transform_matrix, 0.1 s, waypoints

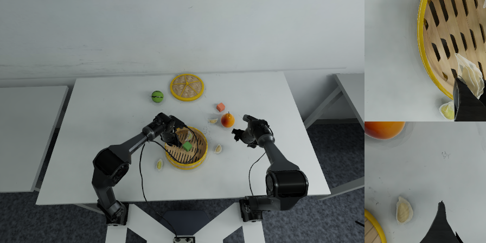R 285 -297 103, 19 -1 -98, -49 -87 -8, 54. L 292 57 99, 5 -4 -100, -64 -77 0, 16. Camera -130 -6 996, 52 0 -86, -2 -100 -2
right matrix: 0.855 -0.485 0.186 0.285 -0.492 -0.870 -0.009 -0.297 0.166 -0.084 -0.983 0.103; gripper: 0.054
left matrix: 0.768 -0.638 0.053 0.292 -0.637 -0.770 -0.044 0.057 0.068 0.000 -0.998 0.099; gripper: 0.016

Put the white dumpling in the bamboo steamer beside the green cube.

right matrix: 0.855 -0.484 0.186 0.285 -0.490 -0.871 -0.011 -0.298 0.167 -0.082 -0.983 0.103
left matrix: 0.687 -0.725 0.055 0.269 -0.723 -0.689 -0.058 0.039 0.080 0.000 -0.997 0.087; gripper: 0.010
